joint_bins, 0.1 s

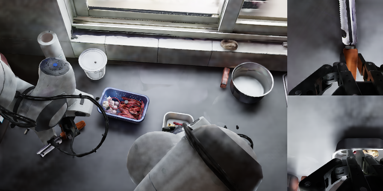R joints -94 -36 135 -164 8 214 47, 406 -126 27, 59 -4 -81, 7 100 0, 11. L joints -8 8 -1 -155 13 155 23, 367 250 24, -11 11 -99, 72 70 0, 24. Camera 3 -32 966, 48 4 -87, 8 -100 0

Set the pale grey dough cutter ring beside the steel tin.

128 128 128 128 128 128 128 1 128 128 128 128 128 128 128 0
